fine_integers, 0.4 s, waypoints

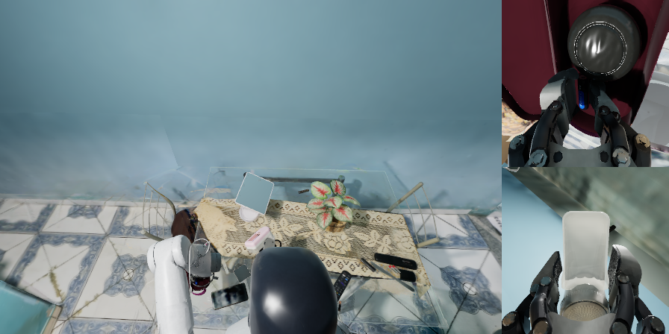R 406 35 328, 11 61 79, -40 -70 59, 58. L 389 345 18, 11 38 -92, 17 -92 -36, 12. Camera -49 47 1281, 68 1 -74, -1 -100 -3
40581,3504,32845,-470,9040,25616,5805,38932,34543,1825,-27465,-2094,-1940,1229

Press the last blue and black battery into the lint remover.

40576,3520,32847,-464,9055,25616,1691,39511,32456,7016,-27731,-1898,-2294,0
